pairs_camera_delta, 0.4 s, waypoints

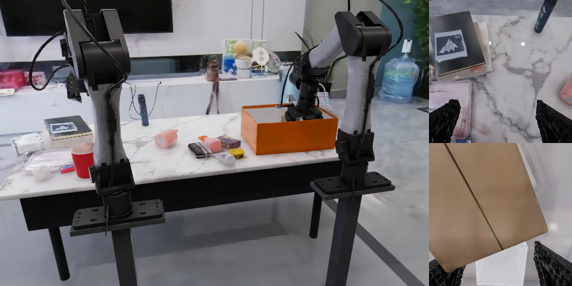R 307 -38 1174, -2 84 53, 98 -9 18, 68. L -374 -140 1022, -15 40 91, 97 -10 20, 79. Camera 456, -1 -93 -38

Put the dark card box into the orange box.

R: position x=-21 y=-106 z=-46 rotation rx=-1.9 ry=-19.2 rz=-12.4 grip=+1 | L: position x=+0 y=+0 z=+0 rotation rx=+0.0 ry=-0.1 rz=+0.0 grip=+1
